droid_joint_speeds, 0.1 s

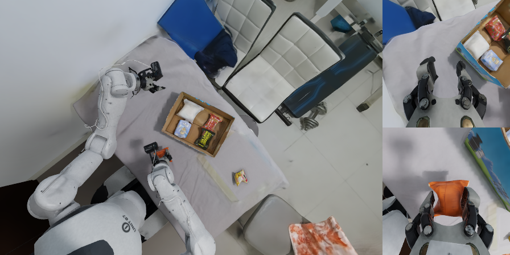R joints -16 -82 -5 -93 -25 14 62, 320 141 90, 13 39 -91, 96 -28 2, 66. L joints 51 -73 -116 -78 62 -45 -80, 565 434 200, 66 -25 -71, -34 -94 1, 47. Camera 498 86 1146, 5 7 -100, 78 -62 -1

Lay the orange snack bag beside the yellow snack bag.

[0.15, 0.13, 0.17, -0.16, 0.10, 0.10, 0.16, 0.51, 0.00, 0.00, 0.00, 0.00, 0.00, 0.00, 0.00, 0.60]
